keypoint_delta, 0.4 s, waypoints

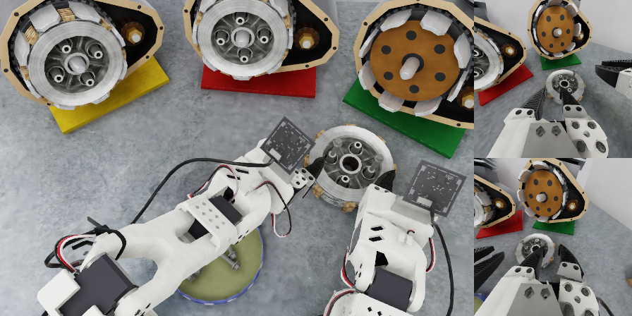R 194 465 189, 34 46 82, 92 2 -39, 21. L 91 476 226, 64 42 64, 70 2 -71, 23. Camera 567, 1 91 42, 100 -1 0

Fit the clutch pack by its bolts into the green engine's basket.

R500497504500511493492510497 L504500503499503498499503498
